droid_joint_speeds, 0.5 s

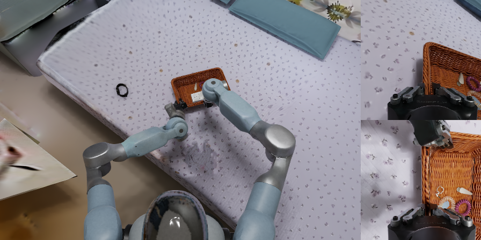R joints 25 67 -68 62 1 -22 -57, 686 -112 53, 32 5 -95, 90 29 32, 10. L joints -1 -70 52 -79 -107 -16 -59, 698 24 48, 81 0 -59, 29 -88 39, 15. Camera 20 -14 1297, 41 2 -91, 4 -100 0

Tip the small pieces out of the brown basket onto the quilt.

[-0.04, -0.24, 0.37, 0.01, 0.42, 0.08, 0.04, 1.00, -0.43, -0.12, -0.03, 0.03, -0.02, 0.79, -0.42, 1.00]
